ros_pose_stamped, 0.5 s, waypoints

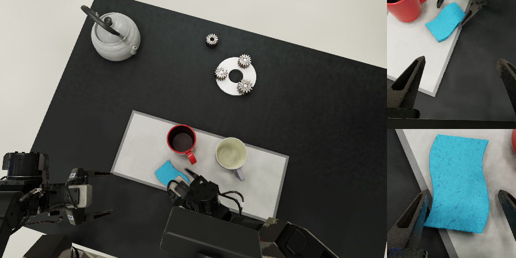R 263 81 26, 30 67 -67, 91 -41 0, 79. L 194 224 196, 26 -70 -67, -94 -34 0, 84. Camera 285 39 810, 19 6 -98, 29 -96 0
right_pose: {position: {x: 0.2632, y: 0.0809, z: 0.0261}, orientation: {x: -0.769, y: -0.495, z: -0.339, w: 0.221}}
right_gripper: {position: 0.0793}
left_pose: {position: {x: 0.1936, y: 0.2238, z: 0.1965}, orientation: {x: 0.749, y: -0.523, z: 0.333, w: 0.233}}
left_gripper: {position: 0.0843}

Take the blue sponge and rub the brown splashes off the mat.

right_pose: {position: {x: 0.2544, y: 0.0617, z: 0.0553}, orientation: {x: -0.769, y: -0.497, z: -0.337, w: 0.221}}
right_gripper: {position: 0.0804}
left_pose: {position: {x: 0.1938, y: 0.2238, z: 0.1965}, orientation: {x: 0.748, y: -0.523, z: 0.334, w: 0.233}}
left_gripper: {position: 0.0851}
